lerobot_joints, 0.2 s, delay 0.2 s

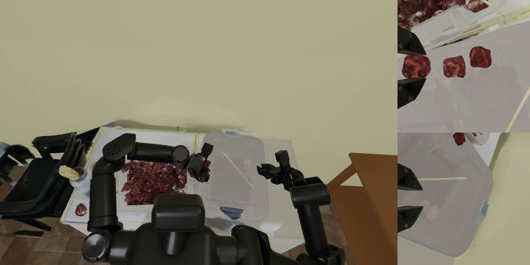R joints 10 -57 -42 -131 -51 78 33, 434 -383 319, 64 35 -69, 48 -88 0, 24. L joints 75 165 74 -102 163 23 66, 401 -77 230, 22 -10 -97, -40 -92 1, 35. Camera -111 -61 1265, 62 1 -78, 5 -100 3
{"right_j1.pos": 10.1, "right_j2.pos": -57.4, "right_j3.pos": -42.3, "right_j4.pos": -131.3, "right_j5.pos": -51.3, "right_j6.pos": 77.7, "right_j7.pos": 33.2, "right_grip.pos": 23, "left_j1.pos": 74.9, "left_j2.pos": 164.6, "left_j3.pos": 73.7, "left_j4.pos": -101.5, "left_j5.pos": 162.9, "left_j6.pos": 22.8, "left_j7.pos": 66.4, "left_grip.pos": 34}

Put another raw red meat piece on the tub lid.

{"right_j1.pos": 10.1, "right_j2.pos": -57.4, "right_j3.pos": -42.3, "right_j4.pos": -131.3, "right_j5.pos": -51.3, "right_j6.pos": 77.7, "right_j7.pos": 33.2, "right_grip.pos": 24, "left_j1.pos": 80.3, "left_j2.pos": 169.0, "left_j3.pos": 74.9, "left_j4.pos": -95.9, "left_j5.pos": 158.6, "left_j6.pos": 24.1, "left_j7.pos": 66.5, "left_grip.pos": 14}
